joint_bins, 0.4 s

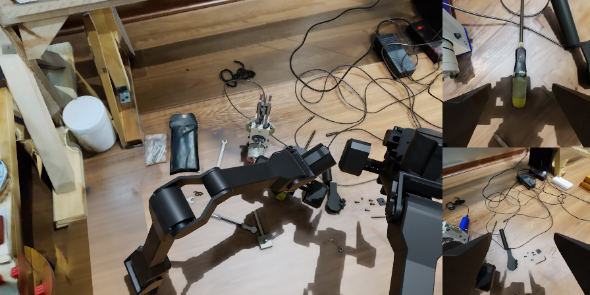R joints -1 68 73 -44 0 0, 347 -214 298, 77 -1 -63, -1 -100 1, 86. L joints -43 111 77 -38 -12 -32, 334 -54 55, 36 -6 -93, -17 -99 0, 86. Camera -54 -2 910, 45 16 -88, 32 -95 -1

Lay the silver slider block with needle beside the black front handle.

128 128 128 128 128 128 254 125 118 133 112 127 125 255
